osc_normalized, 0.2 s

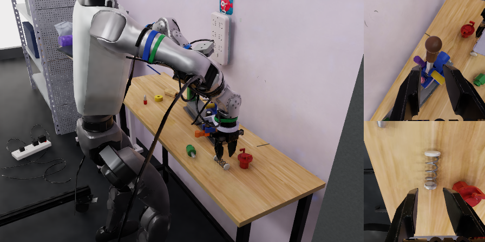R 278 -183 48, 0 -1 -100, 98 20 0, 34. L 306 -2 204, 60 -42 -68, -71 -67 -21, 28. Camera -87 -875 585, 28 83 -48, 95 -32 0

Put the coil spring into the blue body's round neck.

[0.002, -0.001, 0.007, 0.003, 0.000, 0.005, 0.16, 0.000, 0.000, 0.000, 0.000, 0.000, 0.000, 0.31]
